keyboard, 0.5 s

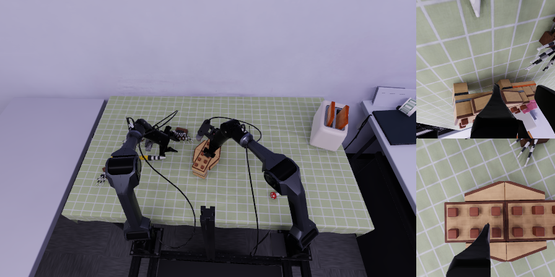R -9 898 580, -34 92 21, 44 -4 90, 90. L -179 921 601, 55 82 14, 16 -27 95, 46. Camera 1016, -2 82 57, 100 2 0

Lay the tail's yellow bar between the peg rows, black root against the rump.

R> d25 r23 s29 k1 q3 l5 L> a60 f8 s8 k5 q6 j17 x6
